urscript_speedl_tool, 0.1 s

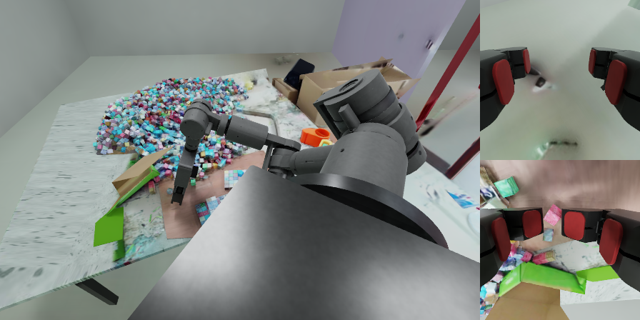R -264 785 571, -33 94 2, -6 0 -100, 3. L -762 828 -87, -65 67 37, 52 3 85, 106. Base. Head -59 46. Camera 816, -1 71 70, 100 1 0

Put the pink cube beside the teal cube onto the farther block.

speedl(in_tool([-0.005, -0.001, -0.062, 0.00, 0.00, 0.00]), a=5) # right
rq_move(255) # right
speedl(in_tool([0.000, 0.000, 0.000, 0.00, 0.00, 0.00]), a=5) # left
rq_move(0) # left
set_base([0.000, 0.000, 0.00])
set_head([0.00, 0.00])
